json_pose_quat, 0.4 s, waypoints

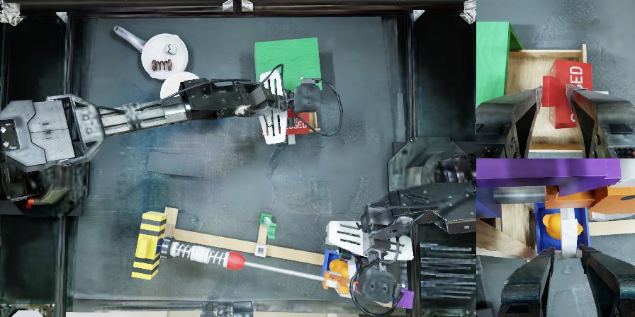R -163 -238 133, -56 11 -82, 21 98 -1, 24. L 152 -131 67, 5 -58 -81, -100 -8 0, 22. Camera -9 -22 846, 7 2 -100, 1 -100 -2
{"right": {"position": [-0.163, -0.238, 0.133], "rotation": [0.296, -0.101, -0.950, -0.029], "gripper": 0.024}, "left": {"position": [0.152, -0.131, 0.067], "rotation": [0.209, 0.700, -0.644, 0.226], "gripper": 0.022}}

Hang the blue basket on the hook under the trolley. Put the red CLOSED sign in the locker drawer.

{"right": {"position": [-0.163, -0.233, 0.138], "rotation": [0.298, -0.102, -0.948, -0.038], "gripper": 0.000}, "left": {"position": [0.151, -0.132, 0.069], "rotation": [0.211, 0.700, -0.642, 0.230]}}
